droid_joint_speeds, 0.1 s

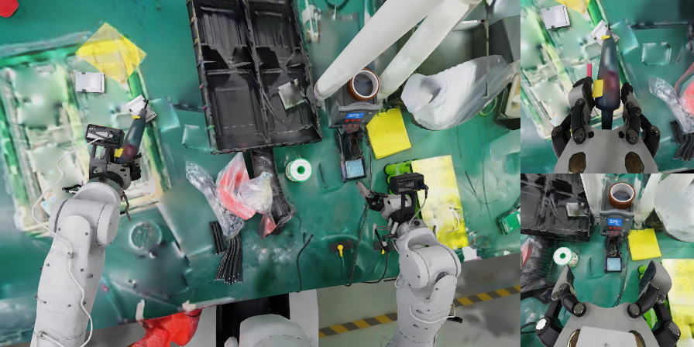R joints -89 -73 91 -126 -74 0 64, 454 -250 201, 79 11 -60, 16 -99 2, 120. L joints 68 -41 -74 -91 38 3 -57, 505 394 135, 56 -7 -83, -14 -99 -1, 48. Camera 444 192 965, 2 -16 -99, 0 -99 16

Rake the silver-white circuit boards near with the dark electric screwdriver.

[0.00, 0.00, 0.00, 0.00, 0.00, 0.00, 0.00, 0.00, -0.34, -0.24, 0.15, -0.01, 0.25, 0.67, -0.34, 0.96]
